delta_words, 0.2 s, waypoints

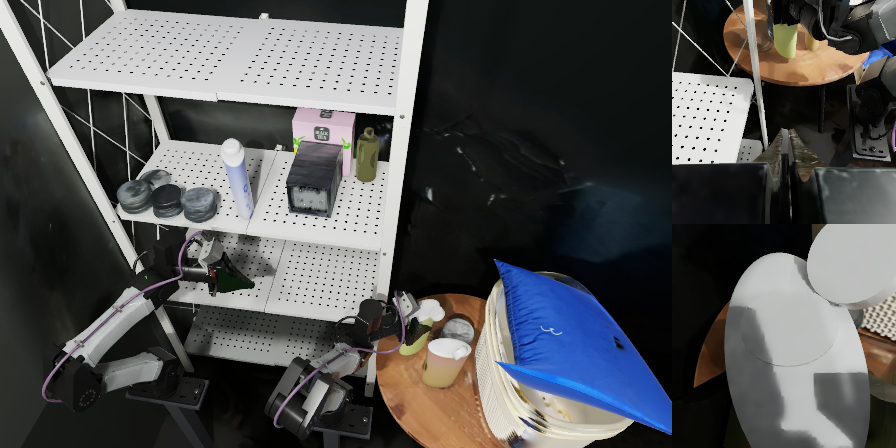R 237 1073 648, 93 7 37, 37 1 -93, 48. L -212 927 663, 100 9 -4, -4 -1 -100, 0. Camera 1234, 0 73 68, 100 0 0

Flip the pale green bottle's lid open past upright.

R left 2 down 21 near 1 tipnear 1 ccw 1 close 44
